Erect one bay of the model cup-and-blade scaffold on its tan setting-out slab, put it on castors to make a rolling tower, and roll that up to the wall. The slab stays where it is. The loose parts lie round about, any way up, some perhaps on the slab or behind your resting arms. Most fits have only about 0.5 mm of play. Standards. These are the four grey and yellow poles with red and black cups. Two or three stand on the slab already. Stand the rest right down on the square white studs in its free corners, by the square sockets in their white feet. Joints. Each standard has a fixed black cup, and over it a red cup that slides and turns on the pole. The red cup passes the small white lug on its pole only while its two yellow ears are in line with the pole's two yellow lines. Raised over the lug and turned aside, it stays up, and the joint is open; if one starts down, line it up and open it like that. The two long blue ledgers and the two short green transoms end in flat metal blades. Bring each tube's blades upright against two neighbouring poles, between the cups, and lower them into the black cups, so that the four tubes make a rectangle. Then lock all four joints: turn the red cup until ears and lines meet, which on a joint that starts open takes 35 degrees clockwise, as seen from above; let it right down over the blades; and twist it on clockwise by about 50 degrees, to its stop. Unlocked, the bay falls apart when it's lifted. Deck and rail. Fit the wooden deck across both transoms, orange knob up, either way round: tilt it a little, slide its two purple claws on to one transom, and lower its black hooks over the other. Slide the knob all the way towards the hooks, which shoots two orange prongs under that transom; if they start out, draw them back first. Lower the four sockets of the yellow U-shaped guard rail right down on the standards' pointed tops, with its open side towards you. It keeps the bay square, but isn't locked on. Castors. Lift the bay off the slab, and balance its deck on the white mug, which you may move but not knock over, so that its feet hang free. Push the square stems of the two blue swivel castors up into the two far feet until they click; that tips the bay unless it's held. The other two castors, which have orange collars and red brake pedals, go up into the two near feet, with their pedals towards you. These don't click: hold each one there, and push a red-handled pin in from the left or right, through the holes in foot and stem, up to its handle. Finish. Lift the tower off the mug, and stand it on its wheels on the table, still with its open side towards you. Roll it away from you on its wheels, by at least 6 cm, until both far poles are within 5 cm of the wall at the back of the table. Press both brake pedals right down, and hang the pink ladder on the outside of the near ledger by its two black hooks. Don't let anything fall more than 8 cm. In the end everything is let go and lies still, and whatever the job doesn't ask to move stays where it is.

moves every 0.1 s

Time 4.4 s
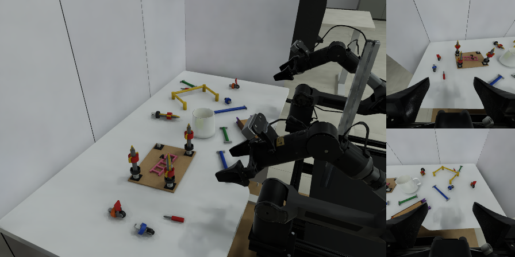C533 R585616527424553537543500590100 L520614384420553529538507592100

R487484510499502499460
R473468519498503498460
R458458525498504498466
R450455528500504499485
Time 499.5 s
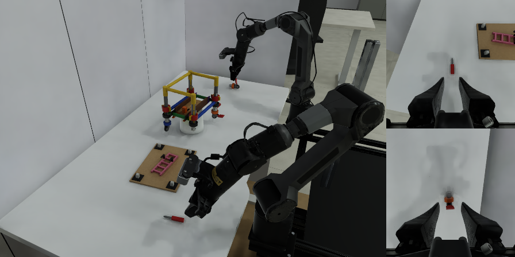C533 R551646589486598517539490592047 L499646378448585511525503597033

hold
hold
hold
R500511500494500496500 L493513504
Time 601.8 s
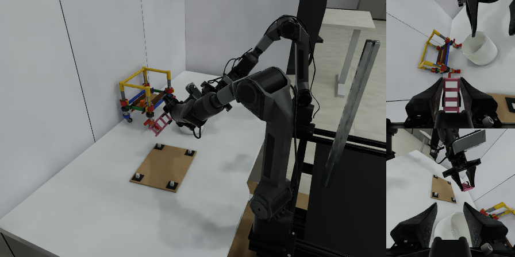C533 R510632481439527426428442538057 L483627470466544583564575486037

R511508482503490504500 L543497511508515493500
R507504490501495501500 L546497509508516491500
R504503495 L542498507507515492500
R504502496 L544498505505515491500
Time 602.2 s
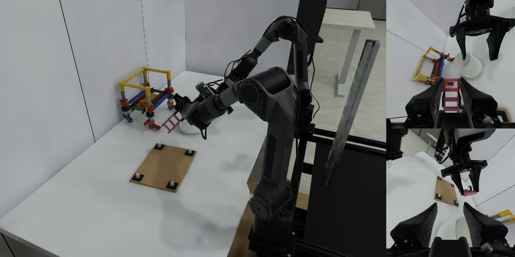C533 R511633479442527423428440534057 L495626473482539590567572482037

R504502496 L544499503504515490500
R504502496 L543500502504515490500
R504502496 L531501501503511493500
R503502497 L527501500502509494500
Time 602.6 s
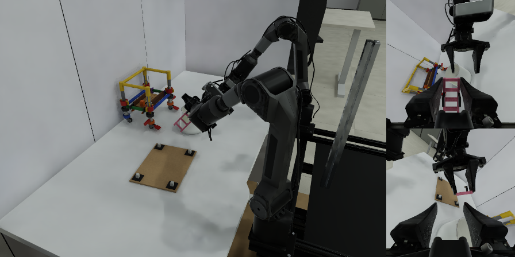C533 R511633478443527422427440533057 L505625473496537593570567476037

R502502499 L524501499501508494500
R502502500 L524501499501508494500
R501502500 L523502499501507494500
L520502499501506495500
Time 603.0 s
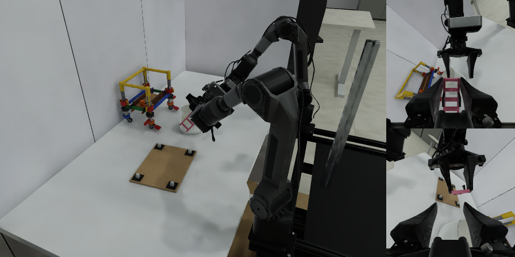C533 R512633477443527422427440533057 L510625473503536593572564473037

L518502499501506495500
L517501499501505496500
L517502498500505496500
L517502498500505496500
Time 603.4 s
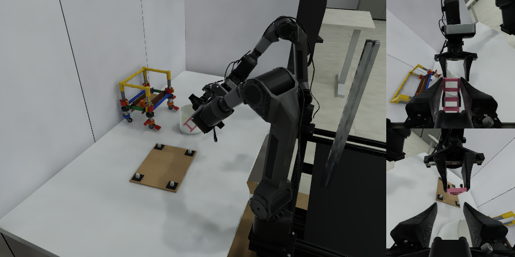C533 R512633477443527422427440533057 L513625473508535593572562470037

L514502499500504496500
L511502499501503497500
L509502499501503497500
L508502500500502498500
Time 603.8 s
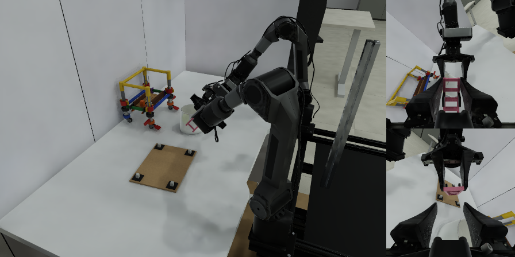C533 R512633477443527422427440533057 L515625473510535593573561469037

L507502500
L506502500
L505502499
L503501500
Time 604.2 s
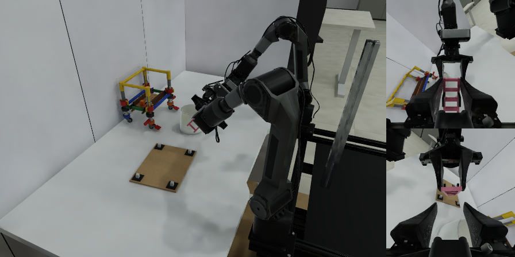C533 R512633477443527422427440533057 L516625473512535593573561468037

L502500500
hold
hold
hold
R492502491500500501500
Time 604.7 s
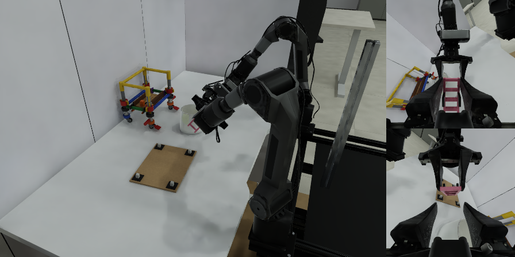C533 R512634477444527422426440532057 L517625473512535593573560468037

R486505484
R482505480
R484502487
R486501490
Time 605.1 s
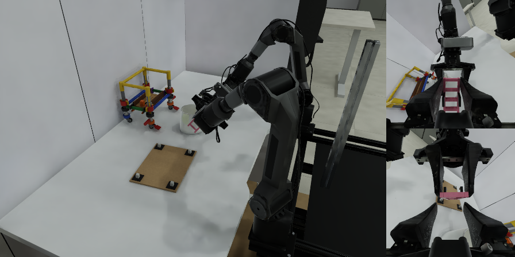C533 R509636471445527421426440532057 L517625473512535593573560468037

R487501491501501502500
R487501491
R489500493
R490500495
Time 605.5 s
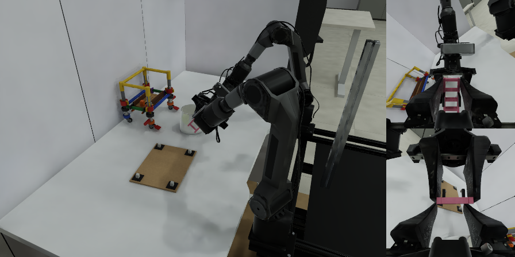C533 R506637468445527421427440531057 L517625473512535593573560468037

R490500495
R490500494
R490499494
R491499495
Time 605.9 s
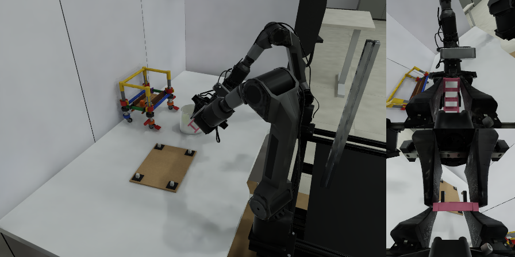C533 R504638466445527421426440531057 L517625473512535593573560468037

R492498497
R494498499
R495498500
R495498501
R495498501500502501494
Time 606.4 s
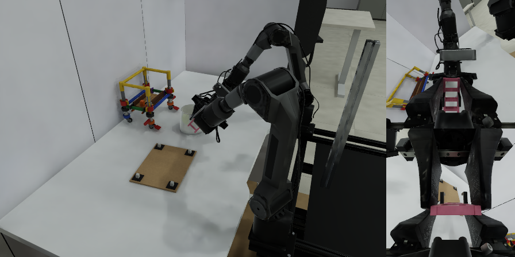C533 R504638466444527421427440531056 L517625473512535593573560468037

R495497501500502501494
R496498500500501501488
R498499500501500501488
R499499500500500500488
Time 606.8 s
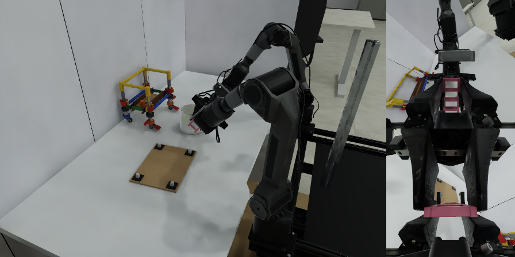C533 R503637466443526422428439532041 L517625473512535593573560468037

R500500500500500500488
R500500500500500500488
R500500500500500500488
R501500500500500500494
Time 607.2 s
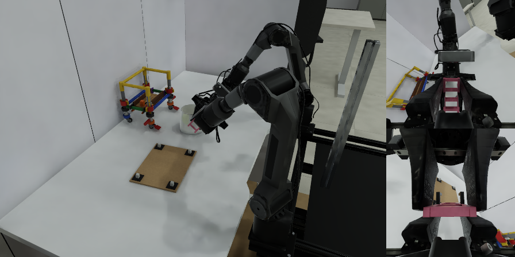C533 R503637466443526422428439532037 L517625473512535593573560468037

R500500500500500500494
R500500500500500500494
R500500500500500500504
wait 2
L500500500500500500519
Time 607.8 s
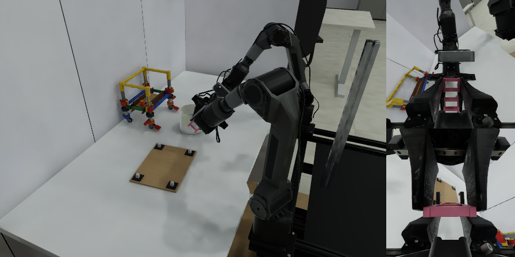C533 R503637466443526422428439532037 L517625473512535593573560468041

L500501500500500500519
L500500500500500500511
hold
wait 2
L498497490
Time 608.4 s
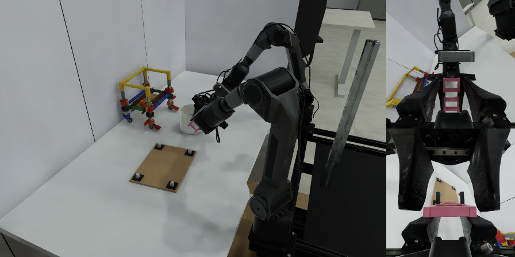C533 R503637466443526422428439532037 L517625473512535593573560468055

L496494481
L496494477
L497498483
L498499485
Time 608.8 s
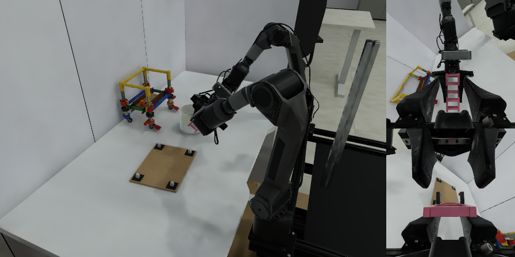C533 R503637466443526422428439532037 L516622467512534593572561468055

L498499486
L498499486
L498500488
L499500489
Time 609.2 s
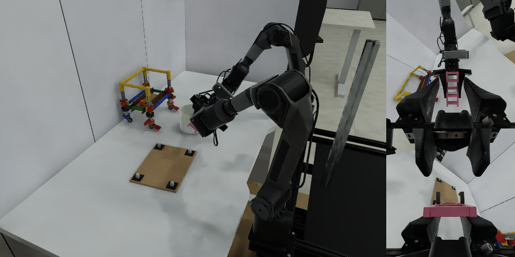C533 R503637466443526422428439532037 L515621464513534593572561468055

L499501490
L498501490
L498501491
L499501493
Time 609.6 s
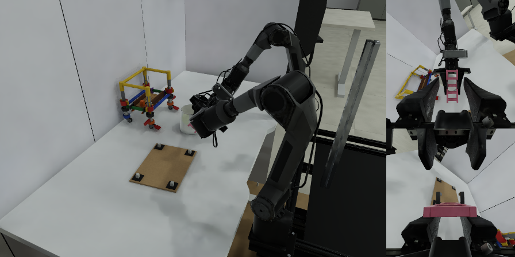C533 R503637466443526422428439532037 L515620461513534593572561468055

L500502496
L499503497
L499503498
L499503498
L499503498
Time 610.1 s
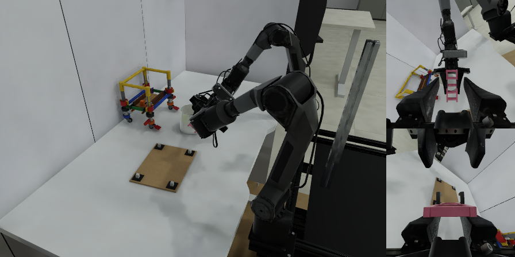C533 R503637466443526422428439532037 L515620460513534593572561468055

L499503498
L499502499
hold
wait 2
R496493506498507496500
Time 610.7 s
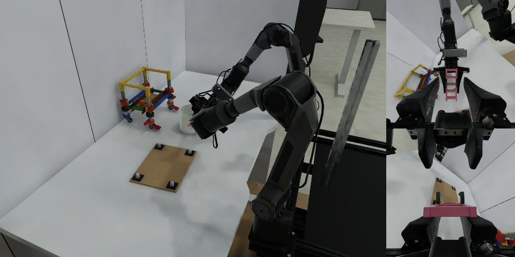C533 R503637466443526422428439532037 L515620460512534593573560468055

R492486513496514491500
R490481518495520488500
R489478521494522486500
R489479522493522486500
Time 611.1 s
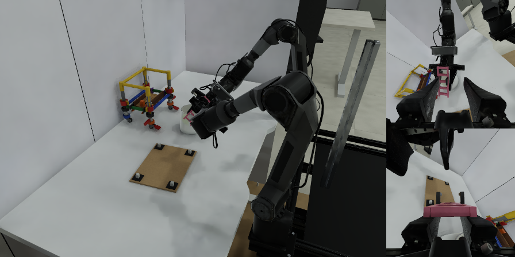C533 R499632471432531434429449549037 L515620460512534593573560468055

R488480522493522486500
R484483523494523487500
R480484525495524488500
R476487527496524490500
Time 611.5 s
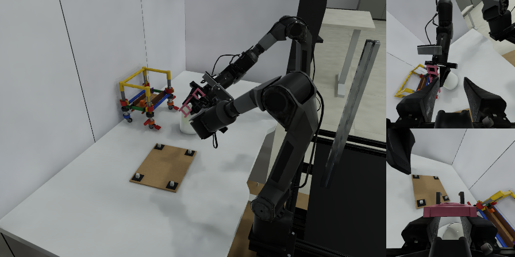C533 R493629478422539451437461568037 L515620460512534593573560468055

R474490529496525490500
R476492529496524490500
R478494529495524490500
R483497527494524489500
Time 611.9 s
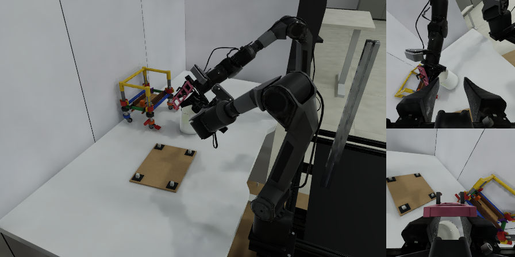C533 R485626488416547471454469583037 L515620460512534593573560468055

R486499525493523488500
R490501523493523488500
R492501521492522487500
R496502518491522487500
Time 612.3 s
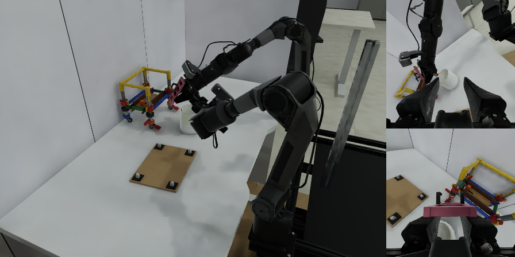C533 R482626495418556489474481595037 L515620460512534593573560468055

R500503516491521486500
R503504513491520486500
R505504512491519486500
R502510514491520486500
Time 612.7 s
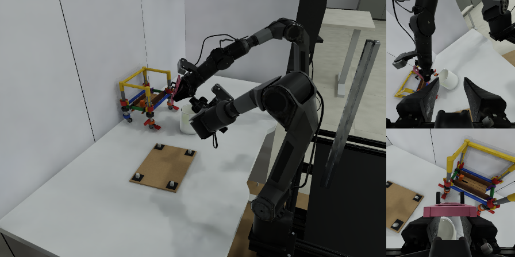C533 R482628499427568501494492600037 L515620460512534593573560468055

R499516517492521486500
R495521519493522486500
R493524521494523487500
R491525522494523487500
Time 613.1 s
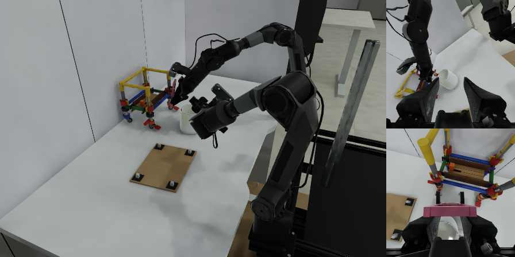C533 R480635503439579511516499599037 L515620460512534593573560468055

R491524524495523487500
R495516520496516491500
R494513518498512494500
R491511515498509496500
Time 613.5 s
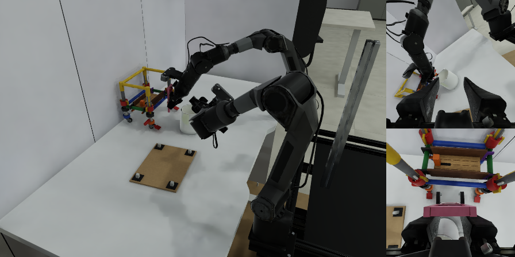C533 R477641508450585517532500595037 L515620460512534593573560468055

R490510514498508497500
R493508513499507497500
R494506512500505498500
R494504510500503499500
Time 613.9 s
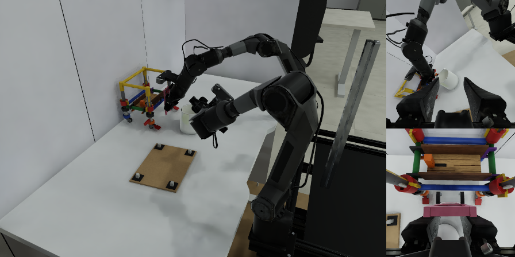C533 R475645510453586519537500593037 L515620460512534593573560468055

R494503510
R494503510
R493502509
R493502509
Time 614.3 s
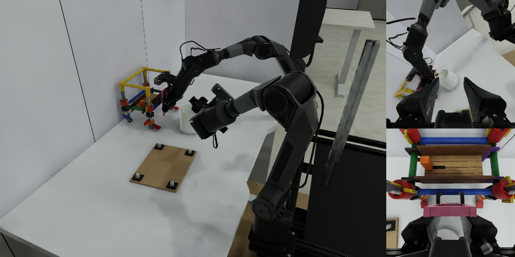C533 R472647511454587519538501592037 L515620460512534593573560468055

R496501508
R498500508
R500499507
R500498507
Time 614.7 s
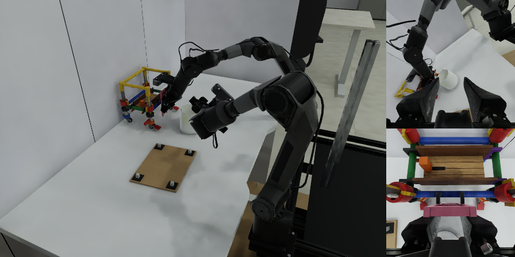C533 R471647511454587519538501592037 L515620460512534593573560468055

R500498507
R500498507
R501498506
R501499504
hold
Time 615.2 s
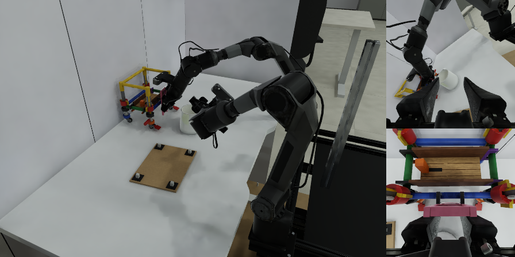C533 R471647513454587519539500592037 L515620460512534593573560468055

hold
hold
R496497502
R492495505500501501500
R493496504
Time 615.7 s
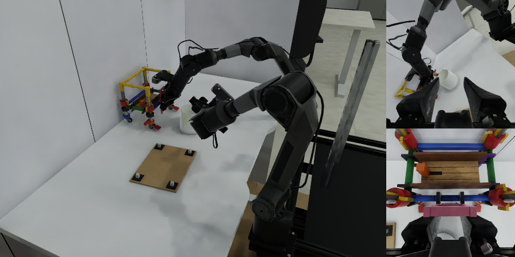C533 R470646514453586520539500592037 L515620460512534593573560468055

R497500502
R499506500
R499510499
R499509499
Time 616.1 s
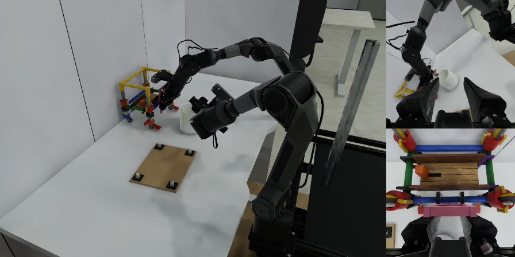C533 R470646514454586520539500592037 L515620460512534593573560468055

R499510499
R499511499
R499511499
R499512499
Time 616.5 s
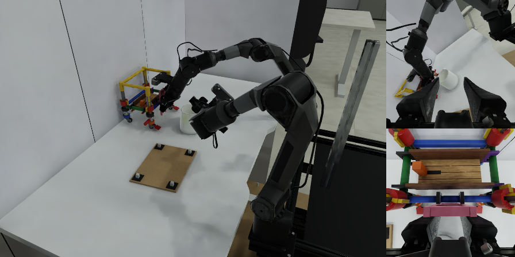C533 R470648514454587520539500592037 L515620460512534593573560468055

R499512500
R498510500
R498508500
R499506500
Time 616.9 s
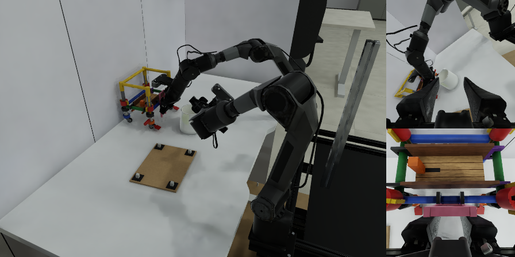C533 R470650514454587520539500592037 L515620460512534593573560468055

R499504500
R499504500
R499503500
R499503500
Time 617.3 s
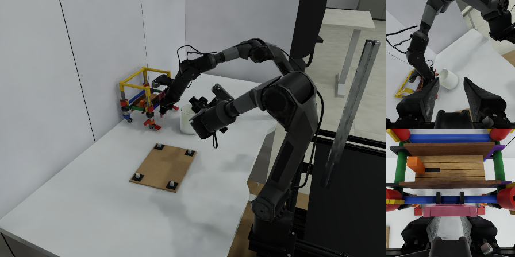C533 R470651514454586520539500592037 L515620460512534593573560468055

R500503500
hold
hold
hold
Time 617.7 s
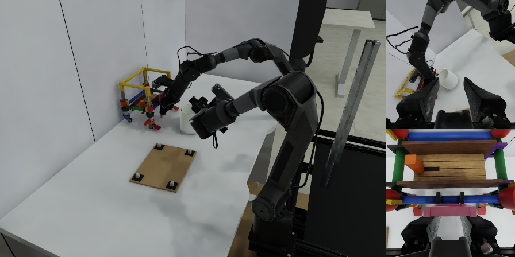C533 R470652514454586520540500592037 L515620460512534593573560468055

hold
hold
R500499500500500500523
R500499500500500500523
R500499500500500501514
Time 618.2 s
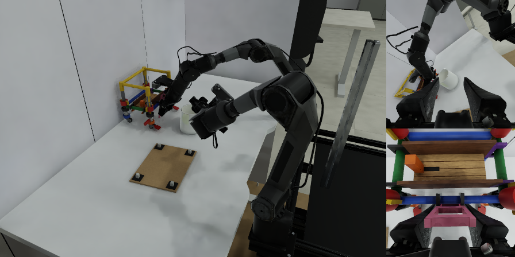C533 R470652514454586520540500592058 L515620460512534593573560468055

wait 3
R500498500
hold
hold
R504490497
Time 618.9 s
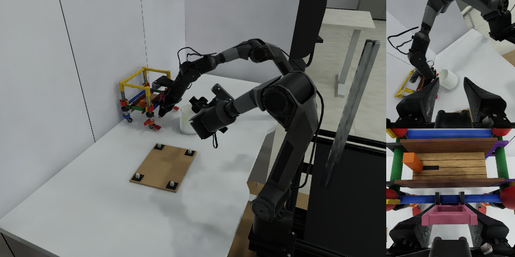C533 R470652514453586520540500592059 L515620460512534593573560468055

R508482495
R513476493500499500500
R516473493
R520471491
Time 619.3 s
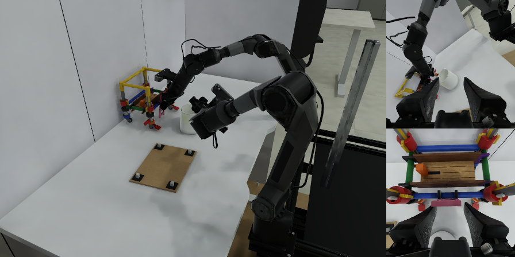C533 R473643514452585520540501592059 L515620460512534593573560468055

R523469490501498499500
R529471497502495505500
R533475503504492510500
R531481508505490514500
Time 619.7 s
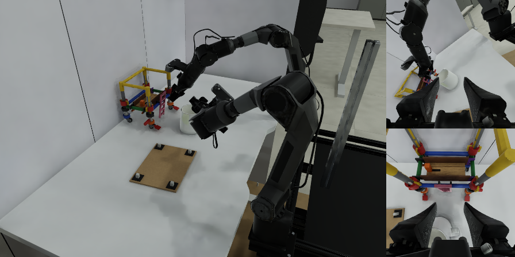C533 R483634514445582519535501594059 L515620460512534593573560468055

R524485508505490514500
R519489508504491513500
R511493505503494508500
R508494504502496507500
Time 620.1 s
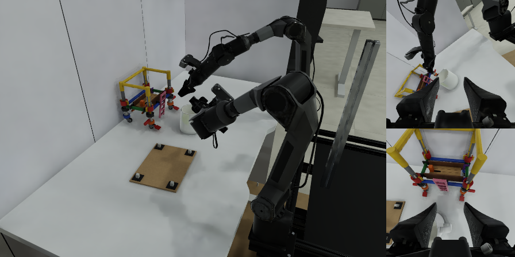C533 R489630516434573517527501596059 L515620460512534593573560468055

R508494504502496506500
R509495505502496506500
R508496505502497505500
R506496504501497505500
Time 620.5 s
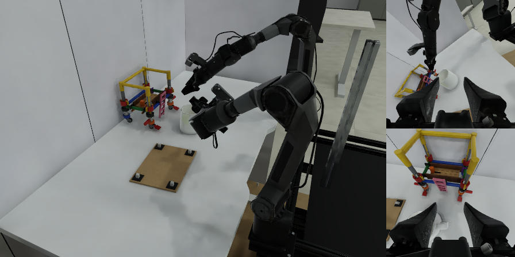C533 R492629518429568516522500598059 L515620460512534593573560468055

R506496503501497505500
R506496503501497504500
R506497503501498504500
R503498502
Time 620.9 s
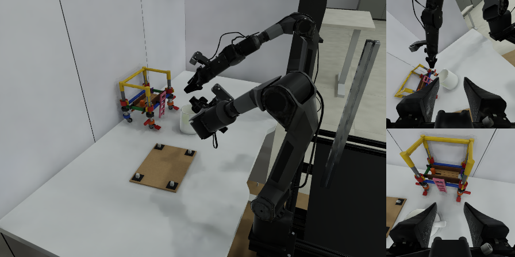C533 R494627519425565515519500598059 L515620460512534593573560468055

hold
hold
hold
hold
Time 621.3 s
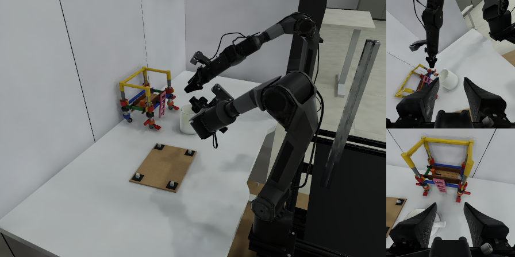C533 R494627519424564515519500598059 L515620460512534593573560468055

hold
hold
hold
hold
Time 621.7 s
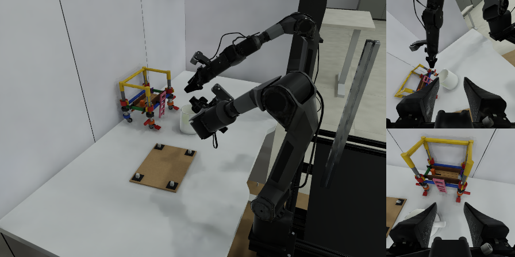C533 R494627519424564515519500598059 L515620460512534593573560468055

hold
hold
hold
hold
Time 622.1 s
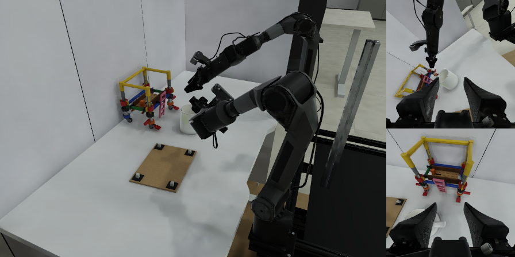C533 R494627519424564515519500598059 L515620460512534593573560468055

hold
hold
